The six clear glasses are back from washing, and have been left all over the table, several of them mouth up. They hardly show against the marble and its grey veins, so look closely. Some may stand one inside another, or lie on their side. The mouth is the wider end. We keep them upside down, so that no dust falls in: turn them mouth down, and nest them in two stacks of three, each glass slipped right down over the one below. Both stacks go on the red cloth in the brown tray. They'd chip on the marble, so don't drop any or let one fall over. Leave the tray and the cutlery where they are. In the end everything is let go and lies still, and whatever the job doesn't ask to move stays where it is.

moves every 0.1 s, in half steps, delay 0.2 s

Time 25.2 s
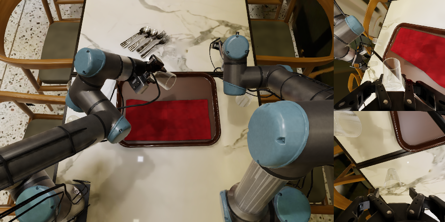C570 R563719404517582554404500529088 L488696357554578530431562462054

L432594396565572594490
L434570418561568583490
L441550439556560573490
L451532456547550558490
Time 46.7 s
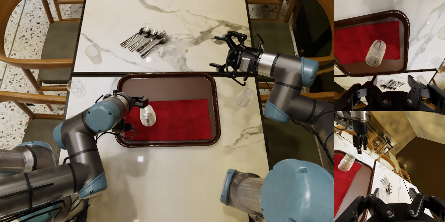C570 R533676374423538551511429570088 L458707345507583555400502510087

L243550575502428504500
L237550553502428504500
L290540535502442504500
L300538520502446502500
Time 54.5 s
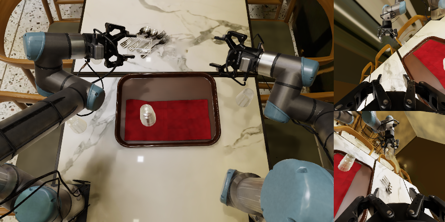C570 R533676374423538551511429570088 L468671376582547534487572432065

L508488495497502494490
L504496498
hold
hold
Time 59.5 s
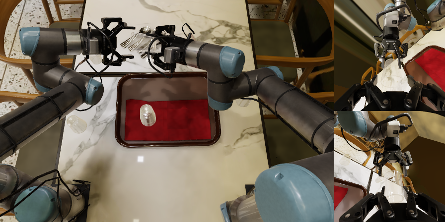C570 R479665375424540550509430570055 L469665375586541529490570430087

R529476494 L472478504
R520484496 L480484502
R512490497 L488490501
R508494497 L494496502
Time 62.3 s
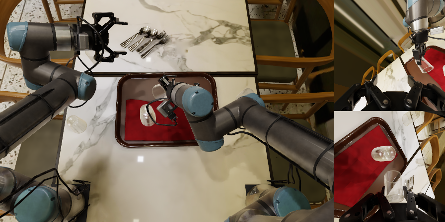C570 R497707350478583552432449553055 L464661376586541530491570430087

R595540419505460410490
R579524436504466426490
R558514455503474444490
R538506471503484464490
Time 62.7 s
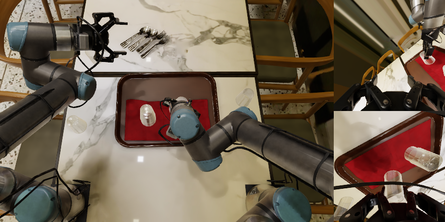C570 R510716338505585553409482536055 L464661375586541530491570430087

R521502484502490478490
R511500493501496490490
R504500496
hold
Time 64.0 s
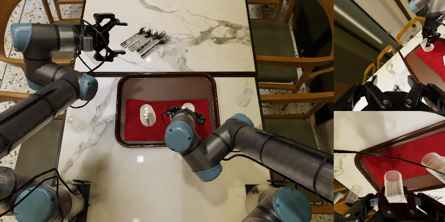C570 R516717333516582555404500528055 L461668381580548535485575435087

L394670590542502596500
L377672584540508606500
L363666575537514613500
L354656564530518619500
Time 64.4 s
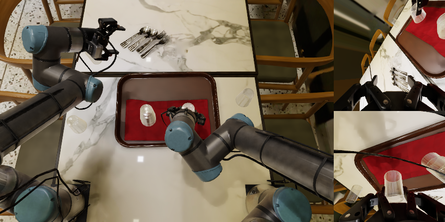C570 R516717333516582555404500528055 L452686392561564547461575448087

L347640552524524618500
L348622540518526618500
L355602528513528611500
L366582521508528603500
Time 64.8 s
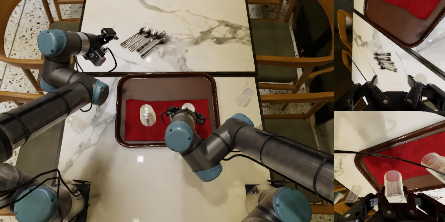C570 R516717333516582555404500528055 L435705400529579554426554461087

L382562515503526589500
L405544508500522574500
L431530504498516554500
L456518502499510536500
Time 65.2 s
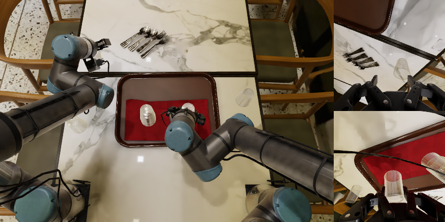C570 R516717333516582555404500528055 L419716403500583556406519472087

L476510502498506520500
L488506501499502510500
L494502500
hold
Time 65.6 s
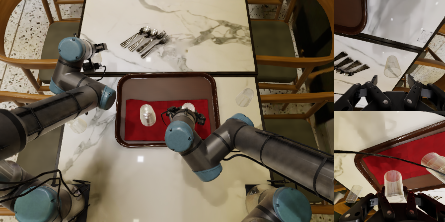C570 R516717333516582555404500528055 L412719404488582556403501477087

hold
hold
hold
R500512500 L500506502
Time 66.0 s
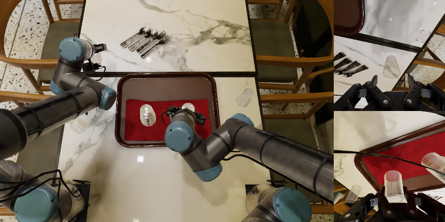C570 R516717333516582555404500528055 L412719404487582556403500477087

R500522500498500502490 L500510504
R500534500 L499522508
R502544500 L499532512
R502548498 L497538514
R502550498 L497542516
R502550498 L497544518
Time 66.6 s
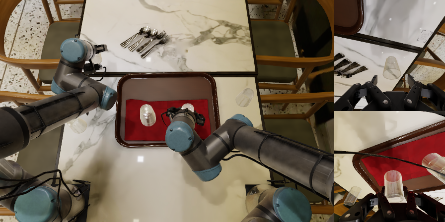C570 R516720333516582555404500528055 L412721404487582556403500477087

R500552498 L497544518
R500546498 L495546518
R500540498 L495546518
R500532498 L495540516
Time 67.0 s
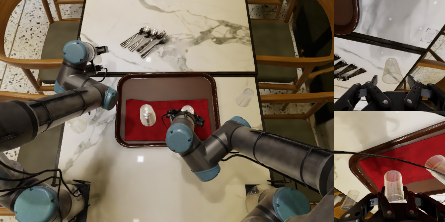C570 R516726333515582555404499528055 L411727406487582556403500477087

R500524498 L497534514
R500518498500498500534 L497518510500500500460
R502514498500498500534 L498504506500500500460
R502506498500498500534 L498492504500500500460
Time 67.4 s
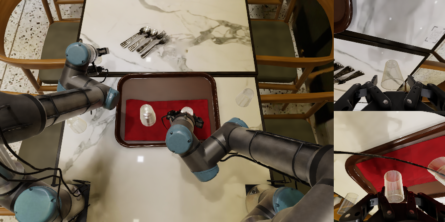C570 R516729333515582555404499528055 L411731408487582556403500477087

R502500498500500500534 L498484502
R502488498500500500532 L500480502500500500460
R500476496498500500515 L500474502502500498460
R500466498 L500470502502500498460
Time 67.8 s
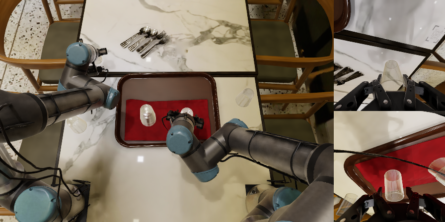C570 R516730334515582555404499527080 L411732408487582555403499477064

R500460498 L500464502502500498460
R500458500 L500462502
R500458500 L500458502
R500456500 L500458502
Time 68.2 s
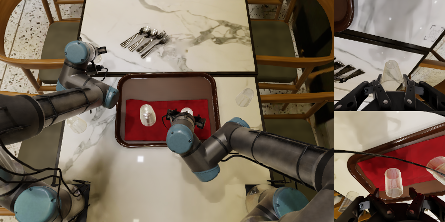C570 R516726333515582555404499527088 L411729408487582556403500478064

R500456498 L498456504
R500456498 L498456504
R500456498 L498456504
R500456498 L500456502
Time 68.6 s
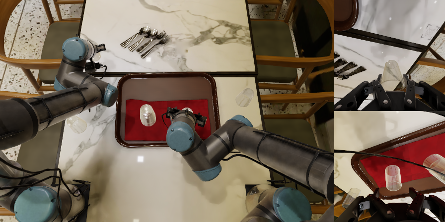C570 R516721333515583554404499528088 L411724408487582556403500478064

R500456500 L500456502
R500466500 L500464502
R500478500 L500474502
R500488500 L500482502
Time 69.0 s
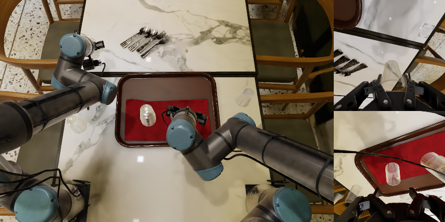C570 R516716333515583554404499528088 L411720408487582556403500478064

R500494498 L500490502
L500492502
L500494502
hold
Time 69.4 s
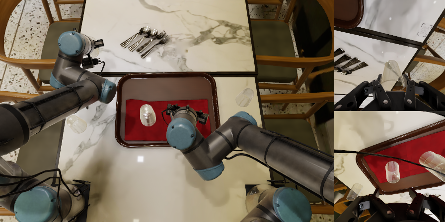C570 R516714333515583554404499528088 L411717408487582556403500478064

hold
hold
hold
hold
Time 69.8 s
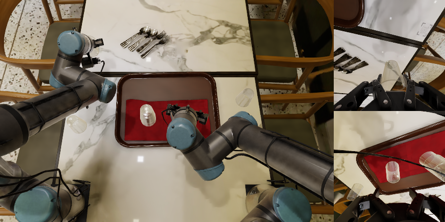C570 R516714333515583554404499527088 L411717409487582556403500477064

R494500503502502504500
R479498512501508518500
R456494526501518538500
R426486544501528560500
R398474564499538584500
R375452580498546604500
R360428595494550622500
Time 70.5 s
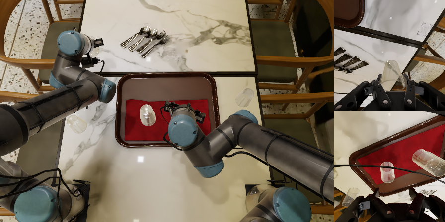C570 R511713336507584554407486533088 L411717409487582556403500477064

R351400604489550632500
R353372606485548639500
R361348605481540639500
R378332596479532635500
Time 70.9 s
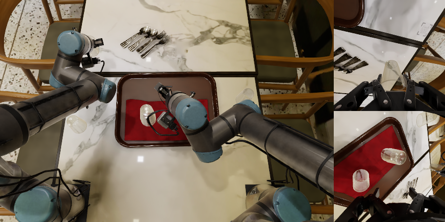C570 R495705346478581554431448550088 L411717409487582556403500477064

R399326582478524625500
R420332568477514612500
R442346549478508595500
R461372535482502577500
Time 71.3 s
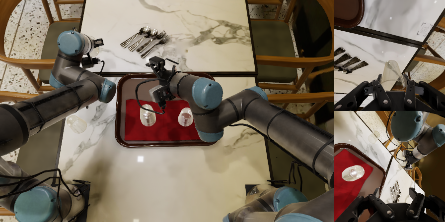C570 R479686358444563554477426563088 L411717409487582556403500477064

R476404522485500555500
R487440513491498535500
R493466507494498520500
R498484506497500510500
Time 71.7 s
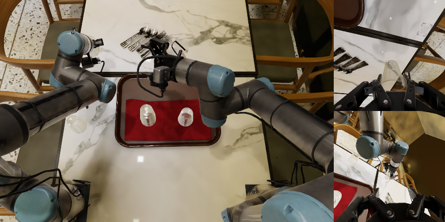C570 R473670363426544551504428569088 L411717409487582556403500477064

R500494504
R502498504
hold
hold
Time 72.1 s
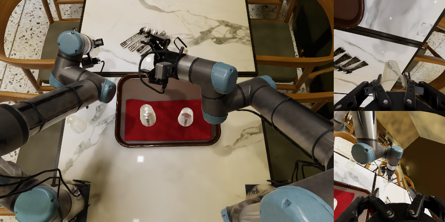C570 R473667363424541550508429570088 L411717409487582556403500477064

hold
L504500498500500498490
L514498495501496488490
L531492490500492474490
L551484484502486456490
L572472476501482436490
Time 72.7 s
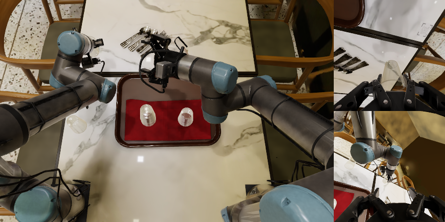C570 R473667364424540550509429570088 L411717408488582556403501477064

L589460467499476420490
L608444457496474405490
L621426446491472395490
L628406434483472388490
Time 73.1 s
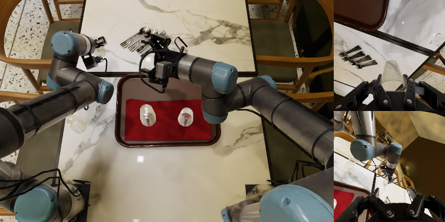C570 R473667364424540550509429570088 L419715406504583556408524470064

L631388420477476384490
L630374408471480383490
L623362396465484385490
L612354387461490390490
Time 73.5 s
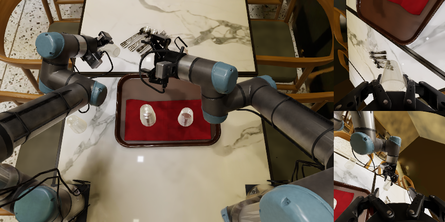C570 R473667364424540550509429570088 L434705398534577553431559458064

L598352380458496398490
L582358378457500408490
L566368381458504420490
L551384390461508433490
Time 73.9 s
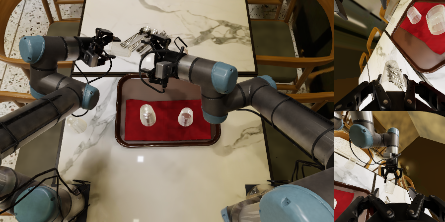C570 R473667364424541550509429570088 L449689386564562545466576445064

L538404407468508447490
L524428430475508462490
L514452453484506477490
L506472472491504485490
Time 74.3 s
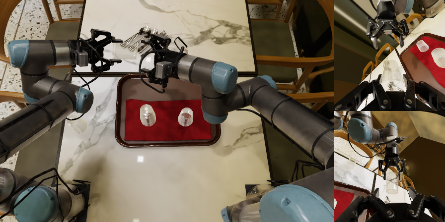C570 R473667364424541550509429570088 L456675373581546535487573433064

L503484486497502492490
L500492494
L500496496
L498498498
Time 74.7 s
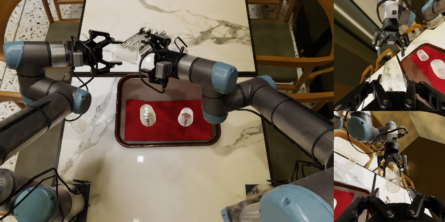C570 R473667364424541550509429570088 L457670368586541531491571430064

hold
hold
hold
hold
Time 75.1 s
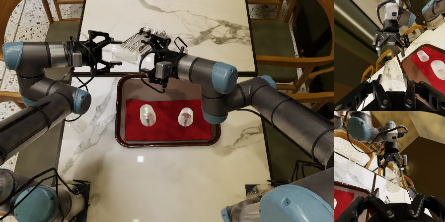C570 R473667364424540550509429570088 L457670368586541531492571430064

hold
R492504505
R483508509
R473510514
R468514517
R464514517
R462514517
